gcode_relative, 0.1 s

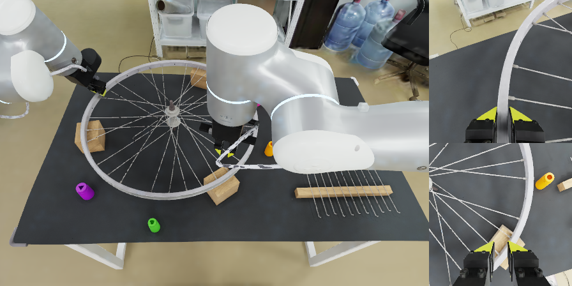R 499 -38 169, 7 -1 -100, -30 -95 -2, 17. L 797 388 84, 32 -13 -94, -39 -92 0, 14. Camera 150 15 722, 56 -4 -83, -1 -100 4

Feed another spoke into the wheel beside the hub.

T1 G91 G1 X-5.3 Y-12.3 Z-3.9 A-0.1 B-0.2 C1.1 S20.1
T2 G91 G1 X0.0 Y0.0 Z0.0 A0.0 B0.0 C0.0 S0.0
